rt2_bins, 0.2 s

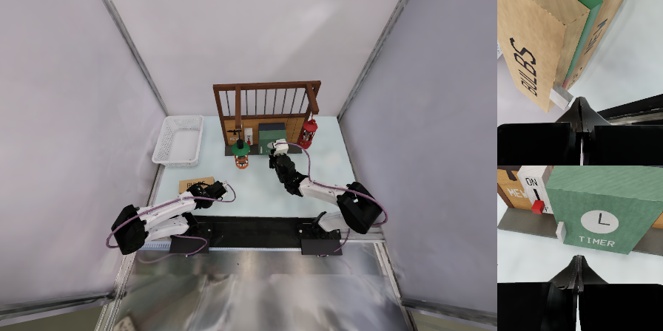R 343 -87 178, 95 23 -21, 23 -97 -1, 0. L 152 288 79, 50 30 -81, -72 -38 -58, 0. Camera -180 7 961, 50 2 -86, 1 -100 -2

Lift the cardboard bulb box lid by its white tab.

0 128 128 128 128 128 128 255 131 129 127 128 128 128 255
